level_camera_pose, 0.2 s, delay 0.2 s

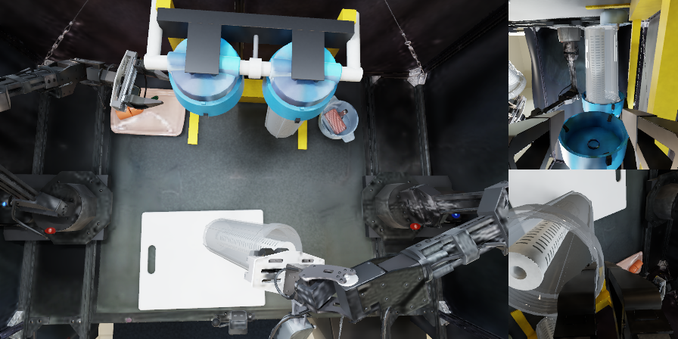R 32 554 -89, -50 86 8, -85 -51 10, 7. L -198 674 297, 98 0 -22, 22 -1 98, 60. Camera 856, 5 99 14, 100 -5 0
R508639228450586508415449510007 L451669324598500478522499598060

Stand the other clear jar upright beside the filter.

R516635241446584509417446512001 L451669324598500478522499598061
